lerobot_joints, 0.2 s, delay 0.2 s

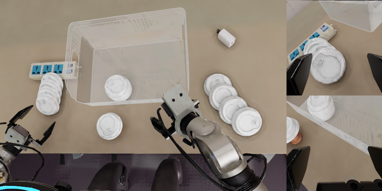R joints -25 -66 7 -23 78 60 16, 275 -107 107, 41 65 -64, 69 -68 -26, 81. L joints 21 40 28 -13 -17 -6 -46, 232 275 85, 87 -36 -34, -48 -76 -43, 80. Camera 155 -194 705, 24 24 -94, 11 -97 -22
{"right_j1.pos": -25.0, "right_j2.pos": -65.9, "right_j3.pos": 6.8, "right_j4.pos": -23.4, "right_j5.pos": 77.5, "right_j6.pos": 59.9, "right_j7.pos": 15.8, "right_grip.pos": 99, "left_j1.pos": 21.2, "left_j2.pos": 40.3, "left_j3.pos": 28.1, "left_j4.pos": -12.9, "left_j5.pos": -17.4, "left_j6.pos": -6.0, "left_j7.pos": -45.5, "left_grip.pos": 98}

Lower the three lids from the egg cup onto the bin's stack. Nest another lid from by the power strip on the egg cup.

{"right_j1.pos": 19.6, "right_j2.pos": -63.5, "right_j3.pos": -25.9, "right_j4.pos": -15.6, "right_j5.pos": 52.5, "right_j6.pos": 26.3, "right_j7.pos": 47.4, "right_grip.pos": 100, "left_j1.pos": 13.8, "left_j2.pos": 37.5, "left_j3.pos": 26.9, "left_j4.pos": 6.5, "left_j5.pos": -15.2, "left_j6.pos": -19.2, "left_j7.pos": -47.3, "left_grip.pos": 100}
